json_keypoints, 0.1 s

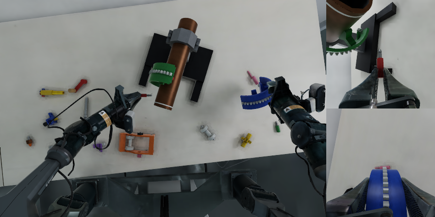R 349 -393 118, 56 -15 -82, -80 -35 -48, 56. L 357 80 99, 50 -66 -57, -67 12 -73, 11. Camera 296 -17 696, 2 1 -100, -5 -100 -1
{"right": {"points": [281.7, -375.1, 216.3, 379.2, -380.3, 136.7, 318.2, -406.6, 100.0]}, "left": {"points": [297.6, 159.1, 166.8, 346.6, 81.8, 87.5, 367.5, 78.0, 110.4]}}

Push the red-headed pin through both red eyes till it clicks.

{"right": {"points": [289.9, -359.2, 222.4, 366.0, -362.9, 128.2, 336.8, -369.2, 111.1]}, "left": {"points": [296.0, 153.2, 173.2, 348.3, 72.8, 100.4, 360.6, 69.4, 115.8]}}
